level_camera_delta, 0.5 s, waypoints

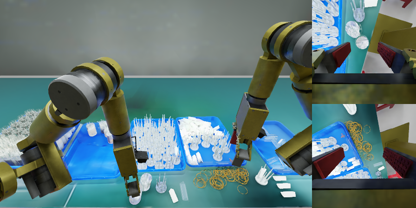R 256 392 329, 0 100 0, -33 0 -94, 83. L -67 442 263, 7 100 1, 24 0 -97, 62. Base. Camera 543, 0 52 85, 100 0 0

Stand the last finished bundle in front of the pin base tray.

R500500500500500500500 L501493504501498499504 B500500500
